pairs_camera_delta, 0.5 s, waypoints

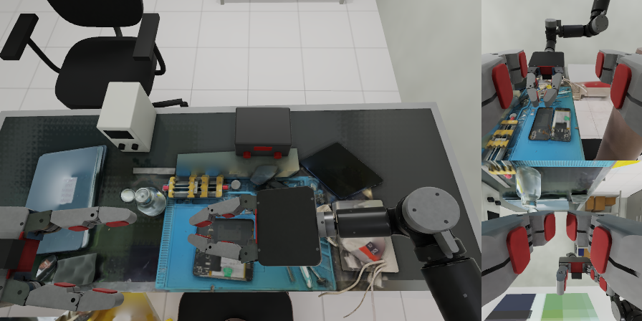R -102 153 569, -94 13 31, -1 91 -41, 23. L -189 151 410, 100 1 3, 0 93 -36, 106. Base. Camera 732, -2 -39 -92

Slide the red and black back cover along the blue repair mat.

R: position x=+1 y=+14 z=+32 rotation rx=-0.1 ry=-0.2 rz=+0.2 grip=+1 | L: position x=+1 y=+14 z=+32 rotation rx=-0.2 ry=-0.3 rz=+0.2 grip=-1 | base forward=-1 left=+0 turn_left=+0.0
